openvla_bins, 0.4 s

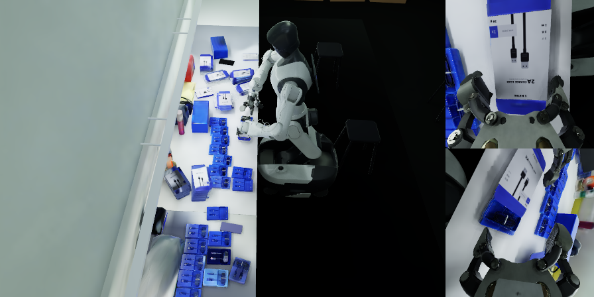R 194 -289 3090, -30 95 4, -70 -19 -69, 119. L 179 -122 3013, 0 13 99, 98 18 -3, 118. Camera 2208, -1 -66 -75

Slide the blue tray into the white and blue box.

129 120 126 112 72 126 255 128 128 128 128 128 128 242
